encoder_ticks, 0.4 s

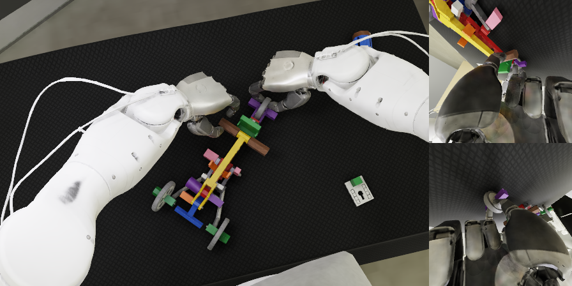R joints 93 -27 -47 55 -79 -19 33, 533 -132 47, -7 24 -97, -77 -63 -10, 11, tips -39 -87 192, -37 -105 193, -20 -77 100, 0 -78 94, 18 -84 82. L joints 97 -13 -44 62 -72 -12 24, 501 -24 86, -15 -25 -96, 72 -69 7, 28, tips -44 78 194, -42 114 194, -22 77 101, -3 78 96, 16 84 85. Camera 239 62 940, 25 -6 -97, -24 -97 0
3105,1739,1511,2674,1148,1827,2422,11,-39,-87,192,-37,-105,193,-20,-77,100,0,-78,94,18,-84,82,3155,1897,1543,2756,1228,1908,2325,28,-44,78,194,-42,114,194,-22,77,101,-3,78,96,16,84,85

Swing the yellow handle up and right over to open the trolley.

3105,1739,1511,2674,1148,1827,2422,0,-39,-87,192,-38,-105,193,-20,-77,100,0,-78,94,18,-84,82,3145,1903,1540,2750,1227,1906,2315,30,-44,78,194,-42,114,194,-22,77,101,-3,78,96,16,84,85
